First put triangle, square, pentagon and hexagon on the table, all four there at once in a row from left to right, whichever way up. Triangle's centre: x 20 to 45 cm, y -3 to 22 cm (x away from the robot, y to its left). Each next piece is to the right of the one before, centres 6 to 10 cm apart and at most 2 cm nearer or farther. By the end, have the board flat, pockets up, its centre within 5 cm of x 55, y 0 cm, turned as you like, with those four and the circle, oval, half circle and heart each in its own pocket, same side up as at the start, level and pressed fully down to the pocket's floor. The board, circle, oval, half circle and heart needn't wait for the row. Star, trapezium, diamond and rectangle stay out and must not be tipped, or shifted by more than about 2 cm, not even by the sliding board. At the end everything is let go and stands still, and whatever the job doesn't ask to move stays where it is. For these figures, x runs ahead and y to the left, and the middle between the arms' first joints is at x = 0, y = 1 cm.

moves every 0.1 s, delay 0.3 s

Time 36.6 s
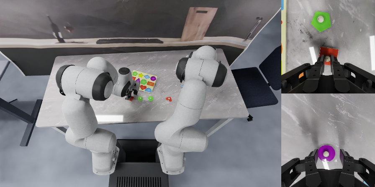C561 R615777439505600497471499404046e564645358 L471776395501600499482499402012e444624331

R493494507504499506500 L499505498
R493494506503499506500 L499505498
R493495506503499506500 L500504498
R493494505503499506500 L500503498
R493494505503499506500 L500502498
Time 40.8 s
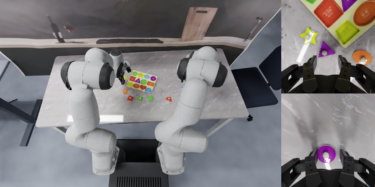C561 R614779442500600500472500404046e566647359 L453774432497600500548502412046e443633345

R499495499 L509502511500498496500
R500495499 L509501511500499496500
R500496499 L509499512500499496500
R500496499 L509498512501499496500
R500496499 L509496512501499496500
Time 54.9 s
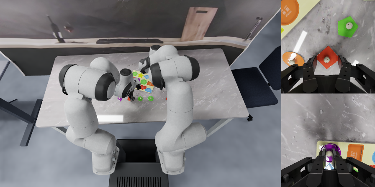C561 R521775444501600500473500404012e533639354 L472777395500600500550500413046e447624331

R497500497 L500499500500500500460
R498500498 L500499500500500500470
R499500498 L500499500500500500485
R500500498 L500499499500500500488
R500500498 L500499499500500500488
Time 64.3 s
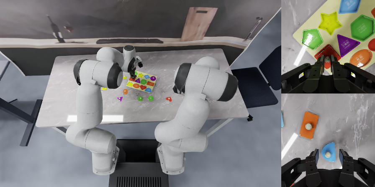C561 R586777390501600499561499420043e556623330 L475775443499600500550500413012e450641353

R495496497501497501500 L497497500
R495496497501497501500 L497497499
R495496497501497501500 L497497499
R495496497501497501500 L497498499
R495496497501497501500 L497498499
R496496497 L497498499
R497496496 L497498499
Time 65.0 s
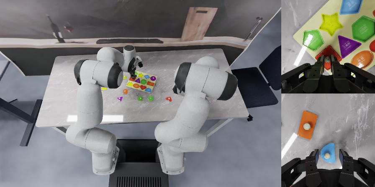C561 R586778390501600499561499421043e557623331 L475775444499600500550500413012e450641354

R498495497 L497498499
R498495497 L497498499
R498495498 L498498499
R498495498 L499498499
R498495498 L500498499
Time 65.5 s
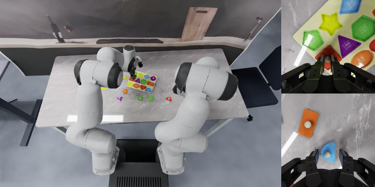C561 R586778389500600499563499422043e557623331 L475775444500600500549500413012e450641354

R498495498 L500498499
R498495498 L500498499
R498495498 L500498499
R498494498 L500498499
R499495498 L500498499
R499495499 L500498499
R499496499 L500498499
R499497499 L500498498
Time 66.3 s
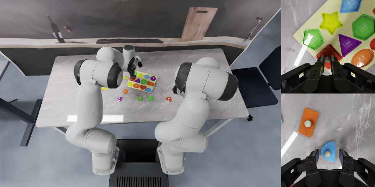C561 R585778389500600500563500422043e557623331 L475775444500600499549499413012e450641354

R499498499 L500499499
L500499498
hold
hold
hold
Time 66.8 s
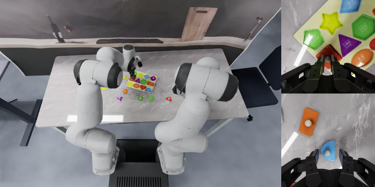C561 R585777389500600500563500422043e557623330 L475774444500600499549499413012e450641353

hold
hold
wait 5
R500500500499500500460 L500501498
R500501500499500500460 L500503497500499500490
R500501500499500500460 L500503498
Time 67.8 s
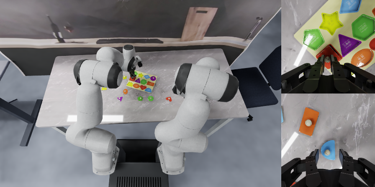C561 R585777389500600500563500422043e557623329 L475774444500600499549499413012e450641353

R500501500499500500473 L500503499
R500501500499500500488 L500502500
R500501500499500500488 L500502501
R500501500499500500488 L500502501
L500502501
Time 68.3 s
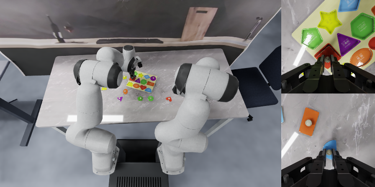C561 R585777389500600500563500422012e557622329 L474775443500600498549499413012e450641353

L500501502
L500501502
L500501502
L500501502
L500501502
L500501502
L500501502
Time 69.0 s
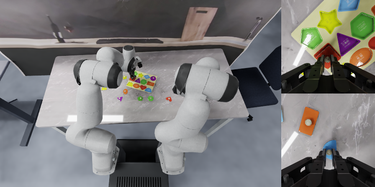C561 R585777388500600500563500422012e557622329 L474775443500600498549499413012e450641353

L500501502
L500501502
hold
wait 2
L500505501
L500508501
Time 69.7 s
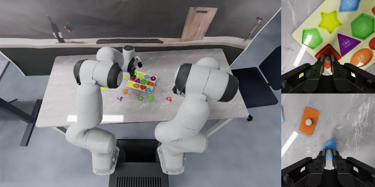C561 R585777389500600499563500422012e556622329 L475775443500600499549499413012e450641353

L500509501
L500509502
L500508503
L501507503
L501507503
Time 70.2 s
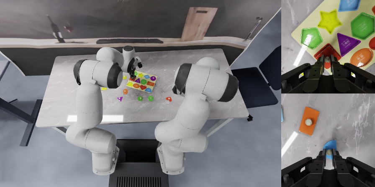C561 R585777389500600499563500422012e556622329 L474776443500600499549499413012e450641353

L501507503
L501507503
L501507503
L501507503
L501507503
L501506503
L501506503
L501506503
L501506503
L501506503
L501499503
L501491503
L501491502
L500492502
L500493502
L500495502
L500495502
L500495502
L500495502
L500495502
L500495502
L500495502
L500496501
L500497500
L499498498
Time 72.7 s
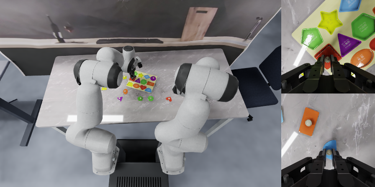C561 R585777389500600499563499422012e556623329 L475775443500600500550500413012e450641353

L499499498
L499499498
L499499498
L499499498
L499499498
L500499498
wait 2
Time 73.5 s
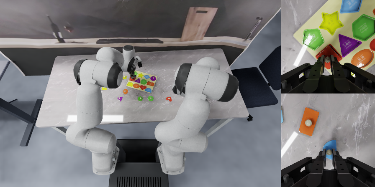C561 R585777389500600499563499422012e556623329 L475775444500600500550500413012e450641353

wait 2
L500503500
L501507501
L501508501
L501509501
L501508501
L501506502
L501506502
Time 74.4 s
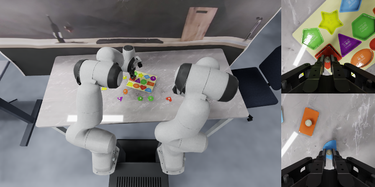C561 R585777389500600499563499422012e556623329 L474776443500600499550499413012e450641354

L501505502
L501505502
L501506502
L501505502
L501505502
L501505502
L501505502
L501505502
L501505502
L501505502
L501498502
L501491501
L501489501
L500489500
L499492499
L499494498
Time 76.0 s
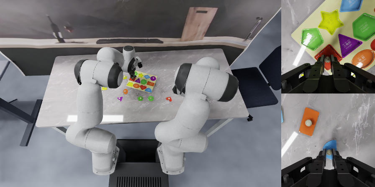C561 R585777389500600499563499422012e556623329 L475776444500600499550499413012e450642354

L499494498
L499494498
L499494498
L499494498
L499494498
L499494498
L499494498
L499495498
L499496497
L499497496
L498499496
L498500495
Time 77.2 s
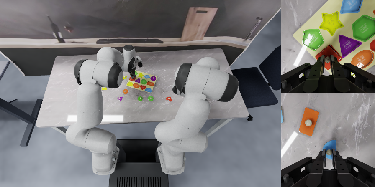C561 R585777389500600499563499422012e556623329 L475775444500600500550500413012e450642354

L498500495
L498500495
L498500495
L499501496
L500502498500502500490
L500503498
L500503498
L499503498
L499503498
L499503499
L499503499
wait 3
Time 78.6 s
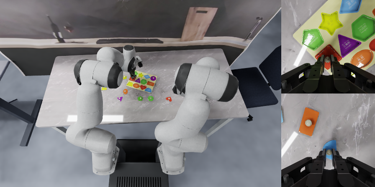C561 R585777389500600499563499422012e556623329 L475775444500600499549500413012e450641354

hold
hold
hold
hold
hold
hold
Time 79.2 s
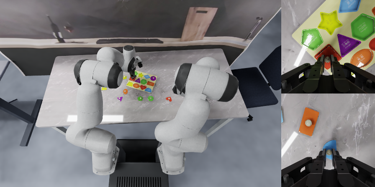C561 R585777389500600499563499422012e556623329 L475775444500600500548500412012e450641354

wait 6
L500503501
L500506501
L501507501
L501507501
L501506501
L501504502
L501503502
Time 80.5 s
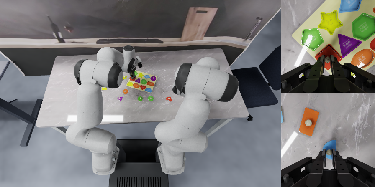C561 R585777389500600499563499422012e557623329 L475776444500600500548500412012e450642354

L501503502
L501503502
L501502502
L501502502
L501502502
L501502502
L501502502
L501502502
L501502502
L501502502
R500493500 L501501502499500500522
R500486500 L501499502499500500522
R500475500 L501498501499500500522
R500464500 L500497500499500500513
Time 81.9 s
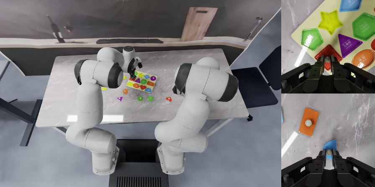C561 R585777389500600499563499422012e556622329 L475777444500600500548500412012e450642354

R496461501 L500489499
R492460501502503501490 L500482498
R475467505502509501490 L500470498
R461474508502515500490 L500458497
R436480516502523500490 L498453493
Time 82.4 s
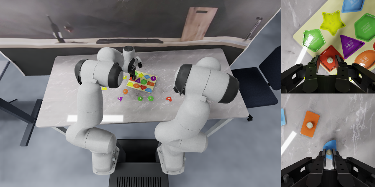C561 R586773390501600498563498422012e555622327 L475777445500600500548500412034e450642354

R417484522502529500490 L497451490
R404485526502534501490 L490461478
R400485529502537501490 L484472467
R402485531501539500490 L472482446498500501506
R405487534501540500490 L463487429498500501506
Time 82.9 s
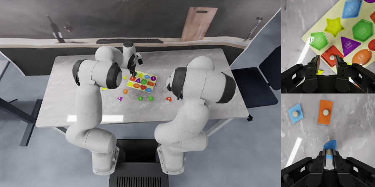C561 R568770396501600499541498409012e551620325 L475768447500600501548501412034e449639351

R410492535500539500490 L456487417499500500510
R413497536500539501490 L452485411
R427502532499533501490 L456483417501499500506
R439505528499528500490 L462483426
R462506520499519500490 L475484445
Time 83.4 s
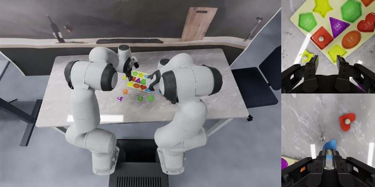C561 R526767408500600501486501401012e541622329 L465766430500600499548499412043e445631342

R479506514499512500490 L484486461
R493504508500506500490 L491488475
R500502505500503500490 L494490484
R502499504 L495491488
R502497504 L495491489
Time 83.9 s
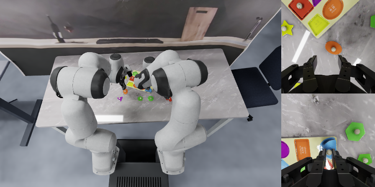C561 R509773414500600499463499407012e535627338 L457764414500600499548499412045e441623330

R502495505 L495491489
R502495505 L495491489
R502495504 L496492489
R502496504 L497493491
R502496504 L499495494
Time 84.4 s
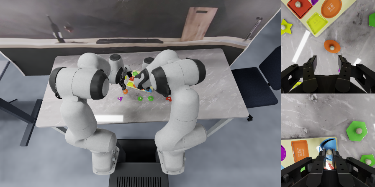C561 R509775414500600498461498408012e534628341 L456764412500600499548500413045e440622328

R502495504 L501498496
R502495504 L502499498
R502495504 L502500499
R502495504
R502495504
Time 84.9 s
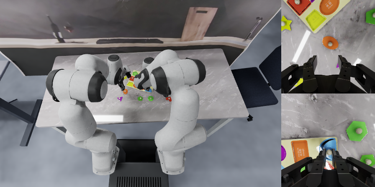C561 R509775414500600498461498408012e534629341 L455762410500600500549500413045e440621325

R502496503
R501496502
R500496501
R500495500
R500495500
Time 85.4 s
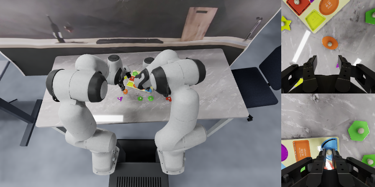C561 R509775415500600499461499408012e534629341 L456762410500600500548500413045e440621325

R500495500
R500495500
R500495500
R500495500
R500495500
R500499500 L501501500
R501504500 L503501500
R501505499 L508503502
R501506499 L513506503
R501506499 L516511504
R501506498 L518516505
R501506498 L515523506
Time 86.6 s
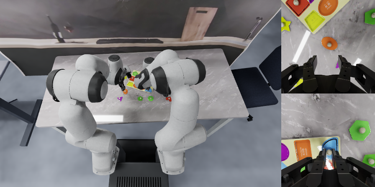C561 R509775416500600500461500408012e534629341 L457762410500600500548500412045e440621325

R501506498 L511530507
R501506498 L507534507
R501506498 L505536507
R501506498 L505534507
R501506498 L505531508
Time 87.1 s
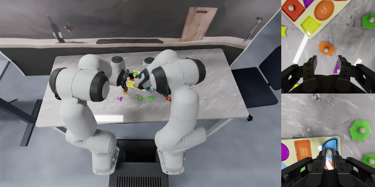C561 R509775416500600500461500408012e534629341 L460766409500600501547501412045e442622328

R501506498 L506526509
R500503499 L506521509
R500503499 L506516510
R500502499 L506513510
R500502499 L506511509
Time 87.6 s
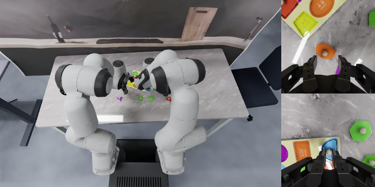C561 R509776416500600500461500408012e534629342 L460774409499600500547500412045e443625334

R500502499 L506510509
R500502499 L506510509
R500502499 L506510509
R500502499 L506510509
R500502499 L506510508
R500502499 L506510508
R500502499 L505510507
R500502499 L504508507
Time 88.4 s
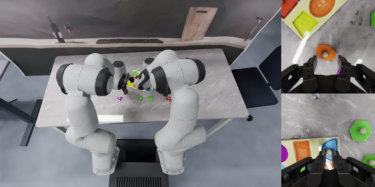C561 R509776416500600500461500408012e534629342 L460775409499600500547501412045e444626335

R500502499 L504507506
R500502499 L504506506
R500502499 L504506505
R500502499 L503506505
R500502499 L503506505
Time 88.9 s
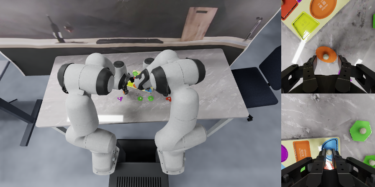C561 R509776416500600500461500408012e534629342 L460776410499600500548500412045e444627337

R500502499 L503506505
R500502499 L503506505
R500502499 L503506505
R500502499 L503506504
R500502499 L502505504
R500502499 L501503502
R500502499
R500502499
R500502499
R500502499
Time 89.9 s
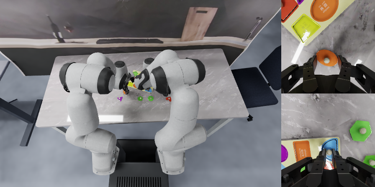C561 R509776416500600500461500408012e534629342 L462778411499600500548500412045e445628338

R500502499
R500502499
R500502499
R500502499
R500502499
R500502499
R500501499500501500522 L500499500500500500460
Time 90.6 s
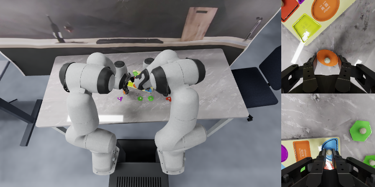C561 R509776416500600500461500408012e534629342 L461778411500600500549500413045e444628339

R500499499500501500522 L499499500500500500460
R500498499500501500522 L500499500500500500460
R500496500500500500513 L500499499499500500470
R500487501 L499500498499500500485
R499480501 L499501497499500500488
R500470501 L499501497499500500488
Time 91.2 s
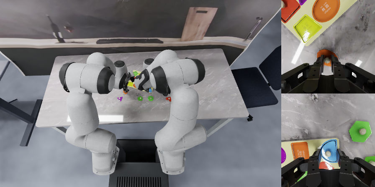C561 R509777415500600499460499408034e534629342 L462777412500600500549500413012e444628339

R500461501 L499501497499501500488
R502460499 L499501497
R504461497 L499501497
R517468488500503500500 L499501497
R530474479499506500500 L499501497
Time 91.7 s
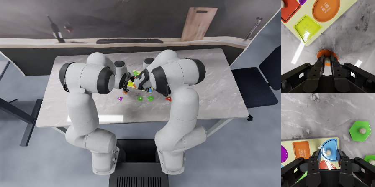C561 R509774416500600500460500408034e535628341 L461777412500600500549500413012e444628339

R552480463499510500506 L499501497
R568482453499513501506 L499501497
R576484446501515501510 L499501497
R578485444502515502500 L499501497
R565488450502512502506 L499501497
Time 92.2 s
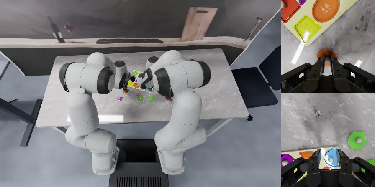C561 R522772411502600498453499412039e538625335 L462777412500600500549500413012e444628339

R551490458502510503500 L499501498
R529494473502506503500 L499501498
R513497485502503503500 L499501498
R502499493502501503500 L499500498
R497501498502500502500 L499500498
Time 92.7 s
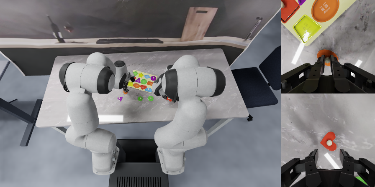C561 R549774395502600498438500421046e545621327 L462777412500600500548500412012e444628339

R497503500 L499500498
R497505501 L499500498
R497505501 L499500498
R497504502 L499500498
R497501502 L499500498
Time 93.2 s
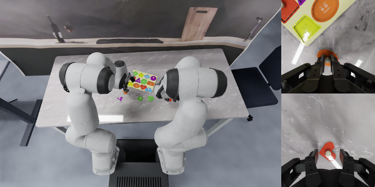C561 R550776393502600499437501422046e546621328 L462777412500600500548500412012e444628339

R497498503 L499500498
R497496504 L499500498
R497495504 L499500498
R497495504
R497495504
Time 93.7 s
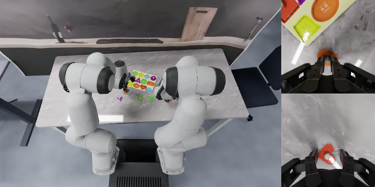C561 R550778392502600499437500422046e546622330 L461777412500600500548500412012e444628339

R497495504
R497495504
R496495504
R496495504
R496495503
R497496501
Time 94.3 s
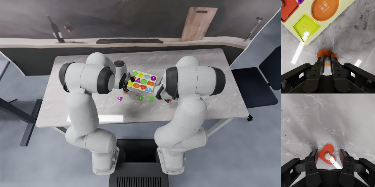C561 R550778393501600500437500422046e546622330 L461777412500600500548500412012e444628338

R497496501
R497496501
R497496501
R497496501
R497496501
R497496500
R498496500
R499497499
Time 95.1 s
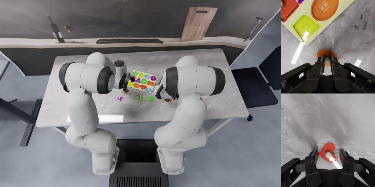C561 R550778393500600500438500422046e546622330 L461777412500600499548500412012e444628338

R500497498
R500497498
R500497498
R500497498
R500497498
R500497498
R500497498
R500497498
R500497499
R500498499
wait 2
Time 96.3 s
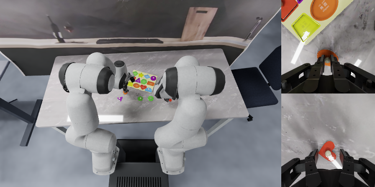C561 R549777393500600500438500422046e545622330 L461777411500600499548499412012e444628338

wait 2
L501493501
L501486501
L501475501
L501465502
L502462505502498500490
L503464507502497500490
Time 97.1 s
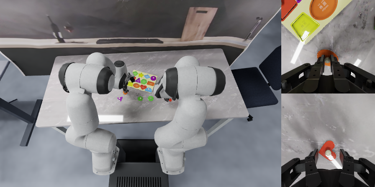C561 R549777394500600500438500422046e546622329 L461777410500600498548498412012e444627337

R500500499500500500460 L509473509502488500490
R500500500500500500460 L514483512502480500490
R500500500500500500460 L524489518502466500490
R500500500500500500470 L533493524502456500490
R500500500500500500486 L540494531501448501490
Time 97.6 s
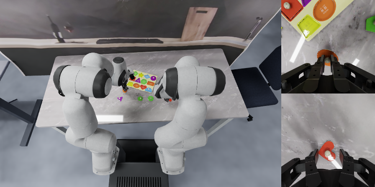C561 R549777393500600500438500422037e546622329 L461768410500600498552498415012e443624332

R500500500500500500488 L544497537501443501490
R500500500500500500488 L543502540501443501490
R500500500500500500488 L541506541501444501490
L534510538501453501490
L528512534501461501490
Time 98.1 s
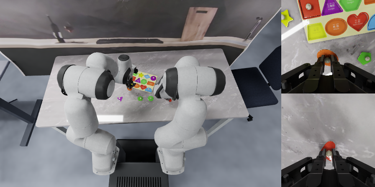C561 R549777393500600500438500422012e546622329 L473766415501600499593499464012e447625333

L519512529501474501490
L513512524501483501490
L509511521501490501490
L507510519502494501490
L507508518502496501490
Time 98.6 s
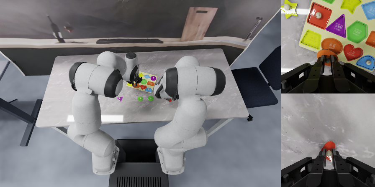C561 R549777393500600500438500422012e546622329 L482770421501600498600499508012e453630338

L508507519503496501490
L508505519503497501490
L508504520503497501490
L509503520504497500490
L509502520504497500490
